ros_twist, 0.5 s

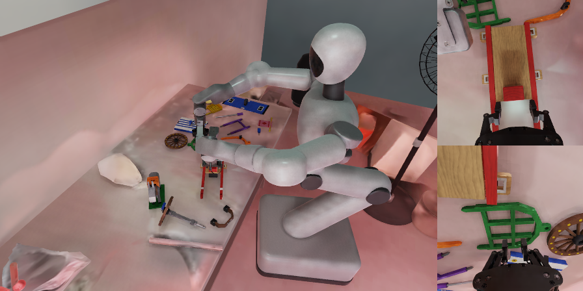R 574 -148 61, 6 -23 -97, 98 20 1, 22. L 475 96 99, 2 -50 -87, -100 -4 0, 48. Camera 349 975 1016, 8 -74 -66, -99 -11 0

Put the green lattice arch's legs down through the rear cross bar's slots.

right_twist: {linear: {x: -0.001, y: -0.008, z: -0.041}, angular: {x: -0.02, y: 0.02, z: 0.00}}
right_gripper: {position: 0.023}
left_twist: {linear: {x: 0.000, y: 0.000, z: 0.000}, angular: {x: 0.00, y: 0.00, z: 0.00}}
left_gripper: {position: 0.048}
